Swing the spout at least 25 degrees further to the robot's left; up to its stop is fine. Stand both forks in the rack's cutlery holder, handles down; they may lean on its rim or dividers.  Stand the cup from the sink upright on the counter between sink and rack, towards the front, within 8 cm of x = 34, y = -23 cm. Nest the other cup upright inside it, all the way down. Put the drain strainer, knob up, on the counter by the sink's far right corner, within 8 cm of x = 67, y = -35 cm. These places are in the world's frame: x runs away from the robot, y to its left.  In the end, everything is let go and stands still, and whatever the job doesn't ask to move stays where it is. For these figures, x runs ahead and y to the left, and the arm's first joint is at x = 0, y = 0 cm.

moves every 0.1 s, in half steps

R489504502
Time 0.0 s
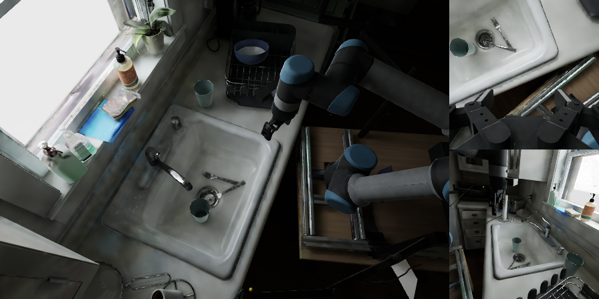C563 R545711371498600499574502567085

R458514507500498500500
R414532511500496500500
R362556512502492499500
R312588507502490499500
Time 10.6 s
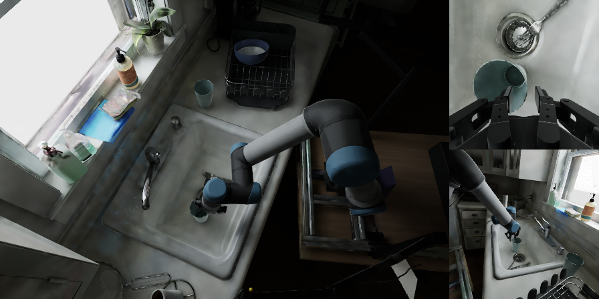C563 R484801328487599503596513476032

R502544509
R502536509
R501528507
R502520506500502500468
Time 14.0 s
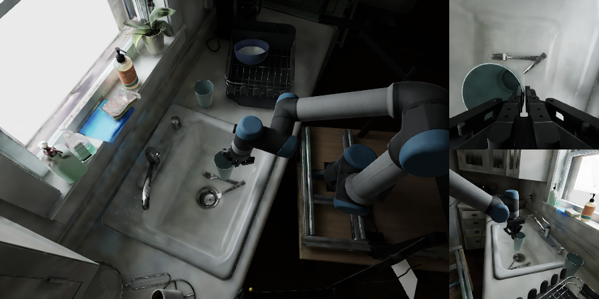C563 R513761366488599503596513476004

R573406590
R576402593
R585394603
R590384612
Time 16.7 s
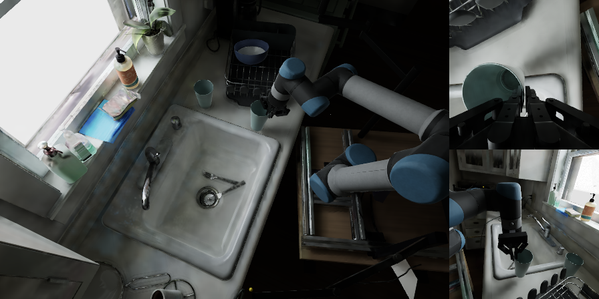C563 R549751416489599507583513446004

R571550560500530500496
R546532537500520500496
R527518519500510500496
R514510509
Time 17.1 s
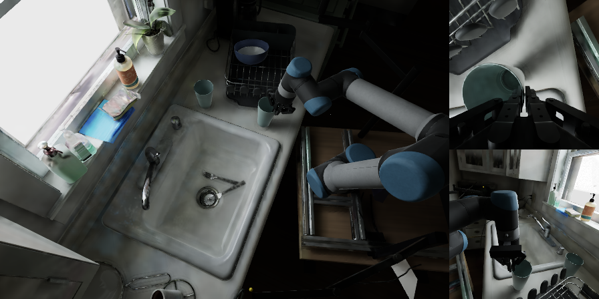C563 R555755422489599508577514438004

R507506502
R503504500
R502504499
hold
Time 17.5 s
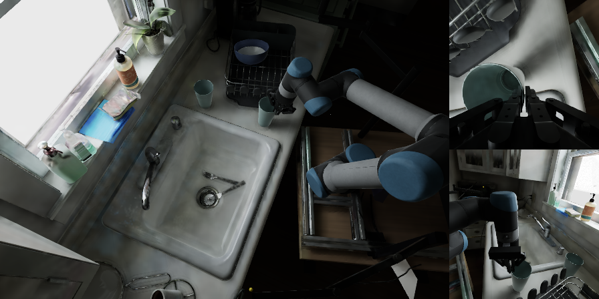C563 R556755422489599508577514437004

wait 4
R500500500
R500502500
R500504500
R500506500
R500508500
R500510500
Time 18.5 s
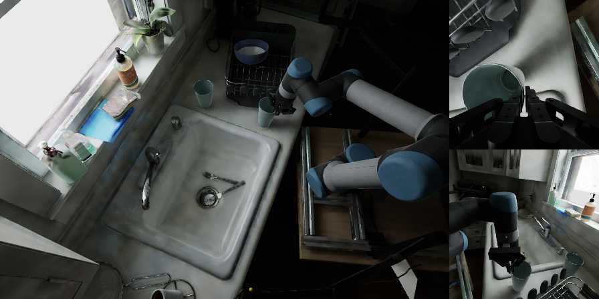C563 R556756422489599508577514437004

R500510500
R500510500
R500510500
R500510500
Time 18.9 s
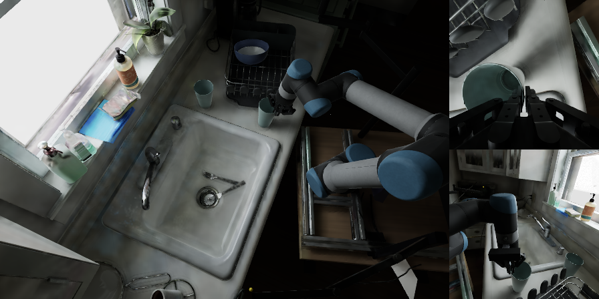C563 R556757422489599509577514437004

R500510500
R500510500
R500510500
R500510500
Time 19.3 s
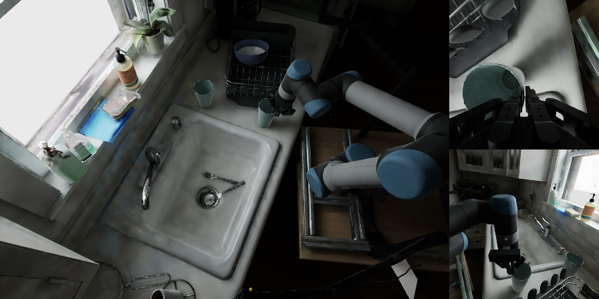C563 R556758422489599509577514437004

R500510500
R500510500
R500510500
R500500500
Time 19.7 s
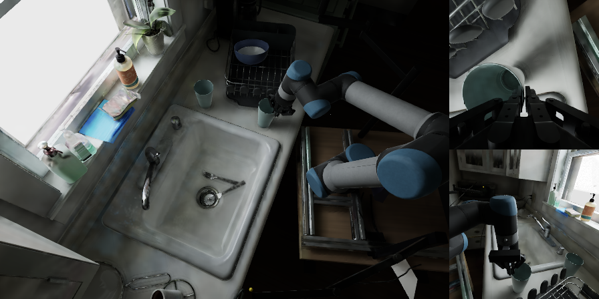C563 R556759422489599509577514438004

hold
hold
R502496499
hold
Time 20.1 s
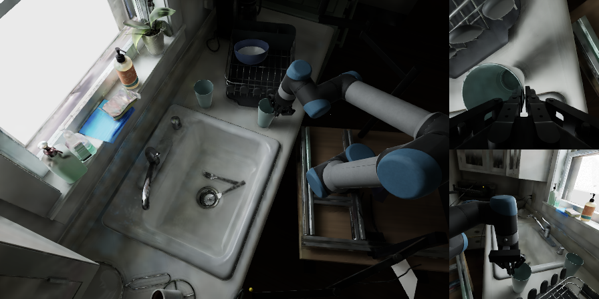C563 R556758422489599509577514438004

R502498499500500500528
R500498500500500500528
R500498500500500500528
R500498500500500500528
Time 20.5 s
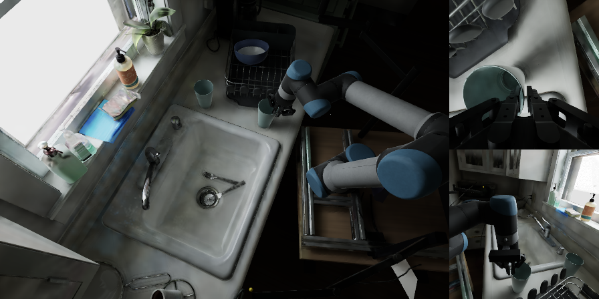C563 R556758422489599508577514438017

R500498500500500500522
R500498500500500500508
hold
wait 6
R503470497
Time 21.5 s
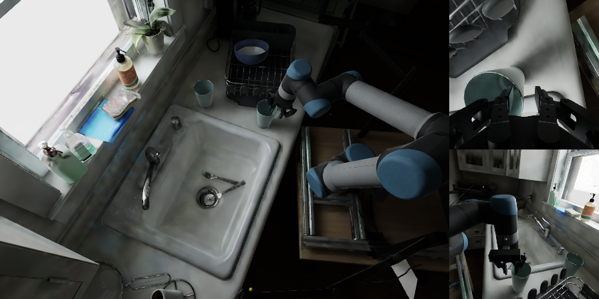C563 R556758422489599508577514438032

R506438495
R499414496
R492400497
R490420498
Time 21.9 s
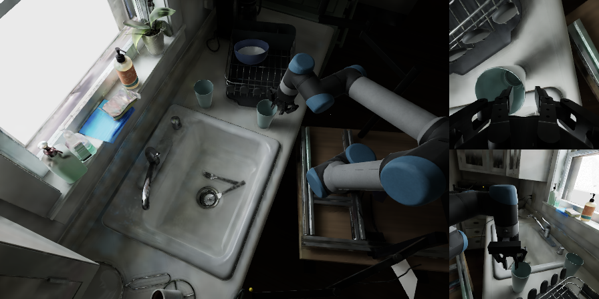C563 R556749422489599508577514438032

R490444498
R495468497
R496484498
R499492498
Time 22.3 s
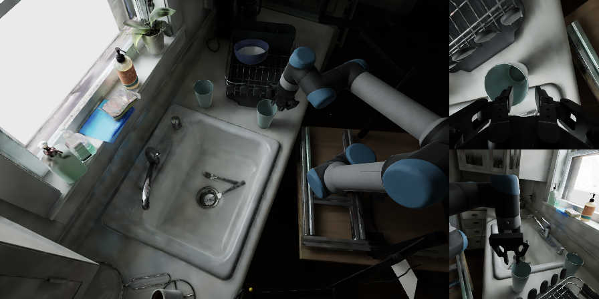C563 R555744421489599508577514438032

hold
hold
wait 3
R492498507500502500500
R470488524500508500500
